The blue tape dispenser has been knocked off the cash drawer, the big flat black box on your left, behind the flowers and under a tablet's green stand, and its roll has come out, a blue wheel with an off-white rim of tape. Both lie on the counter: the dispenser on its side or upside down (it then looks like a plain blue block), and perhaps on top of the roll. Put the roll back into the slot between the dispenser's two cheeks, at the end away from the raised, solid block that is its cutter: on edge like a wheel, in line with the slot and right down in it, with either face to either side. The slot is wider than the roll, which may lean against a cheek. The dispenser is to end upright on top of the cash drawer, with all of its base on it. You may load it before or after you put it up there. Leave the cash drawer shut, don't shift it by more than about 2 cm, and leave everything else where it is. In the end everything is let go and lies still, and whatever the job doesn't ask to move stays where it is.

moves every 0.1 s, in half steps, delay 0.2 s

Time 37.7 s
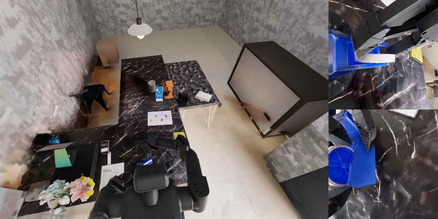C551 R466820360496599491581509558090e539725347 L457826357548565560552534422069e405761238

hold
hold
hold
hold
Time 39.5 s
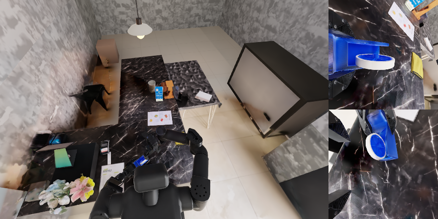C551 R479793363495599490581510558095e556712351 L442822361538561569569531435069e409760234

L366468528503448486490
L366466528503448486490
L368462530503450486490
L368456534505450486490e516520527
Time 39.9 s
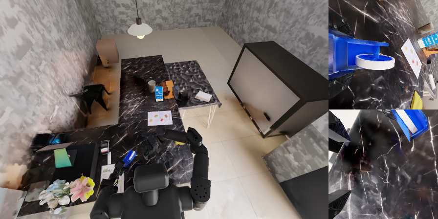C551 R479792364496599491581509558095e556710352 L416817366516558580591523465069e415761232

L368454536507448486490e508520539
L366454536507450488490
L368454536507450488490
L368454538507450488490
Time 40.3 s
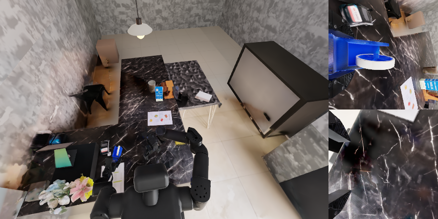C551 R479792364496599491581509558095e556710352 L386809373488556582599513506069e420767241

L370460535507454488490e485520581
L370464533507458488490e471512582
Re500490502 L368474522504466492490
Re500488502 L373482519504472494490
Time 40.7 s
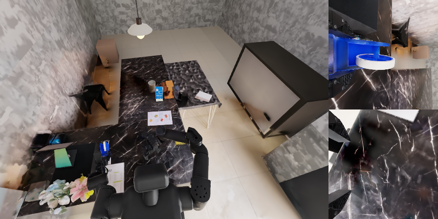C551 R479792364496599491581509558095e556710352 L363804377469556577594504534069e421770254

L383496509502480496490
L388504501502486498490
L394512496502494500490e435480512
L398518492e432476506
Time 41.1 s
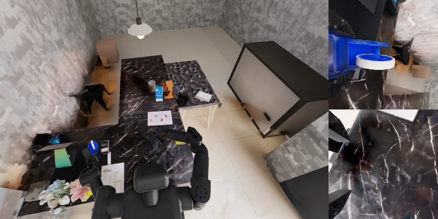C551 R479792364496599491581509558095e556709352 L338806379460556572587499549069e412770265

L401522484
L409522485
L436508494
L456500495
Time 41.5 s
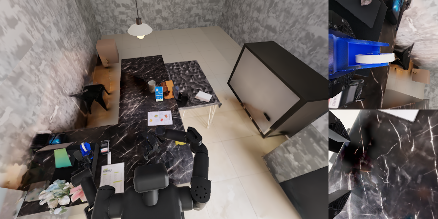C551 R479793364496599491581509558095e556709352 L323811377460556572587499549069e404767267

L476494501
L486492499
L490488501
L490488501
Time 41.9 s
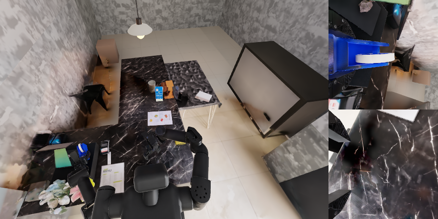C551 R479792364496599491581509558095e556709352 L319812376460557572587500549069e401765268

L492488500
L492490500
L494492500
L496496500
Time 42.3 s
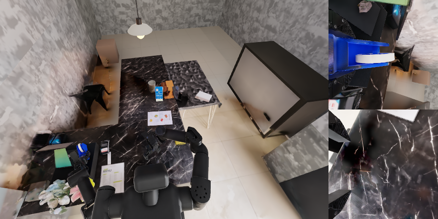C551 R479792364496599491581509558095e556709352 L318811377459556572587500549069e401765268

hold
hold
hold
hold
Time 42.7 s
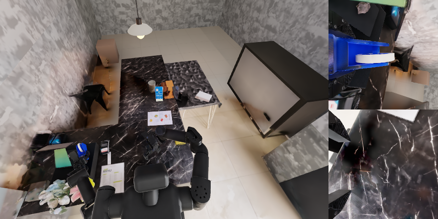C551 R479792364496599491581509558095e556709352 L317811377459556572587500549069e400765268

L500516504
L500534506
L504540506
L506534504
L506518504
L506508504
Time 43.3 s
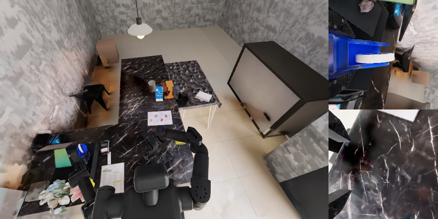C551 R479792364496599491581509558095e556709352 L316817377459556572587501549069e401765269

L506504504
L504504504
L504504502
L506502502
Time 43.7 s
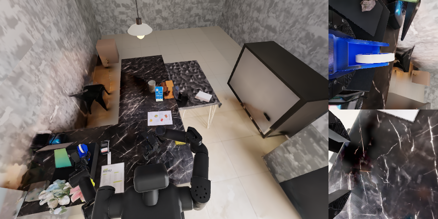C551 R479792364496599491581509558095e556709352 L317817377459556572587501549069e401765270

L504502502
hold
hold
hold
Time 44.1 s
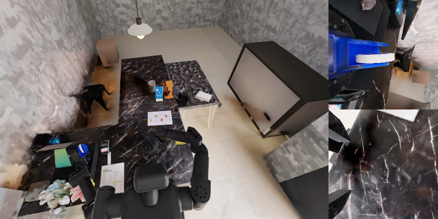C551 R479792364496599491581509558095e556709352 L317818378459556572587500549069e401765270

hold
L500500500500500498524
L500500500500500498524
L500502498500500500522
L504514492498500498510
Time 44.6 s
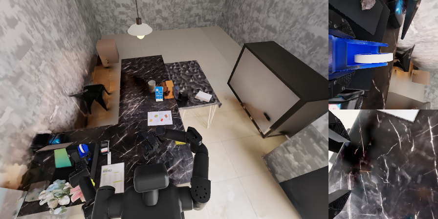C551 R479792364496599491581509558095e556709352 L317816379459555573587500549082e401765270

L504516492
L502512494
L502506496
L502504498
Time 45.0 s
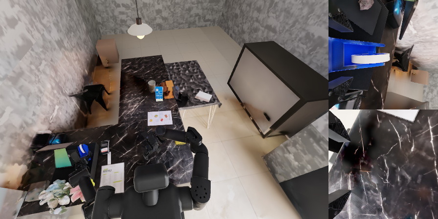C551 R479792364496599491581509558095e556709352 L317817378459555573587500549092e401765270

L509492486
L515480475
L523456453
L532438438
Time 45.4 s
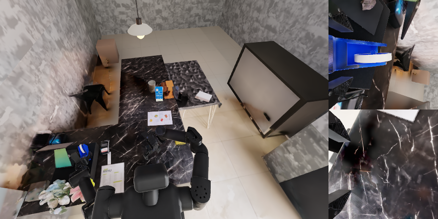C551 R479792364496599491581509558095e556709352 L319815376460556573587499549092e402766266

L527430441
L523432451
L514448467
L507464480
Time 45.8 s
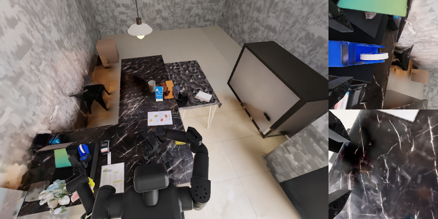C551 R479792364496599491581509558095e556709352 L325802365460556573587499549092e406767257

L505486490
L500494498
hold
hold
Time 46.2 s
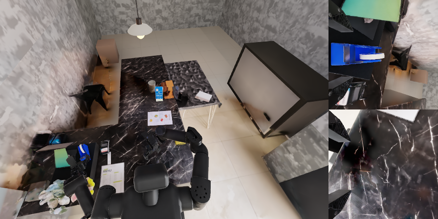C551 R479792364496599491581509558095e556709352 L326798363460556573587500549092e406766254

hold
hold
hold
hold
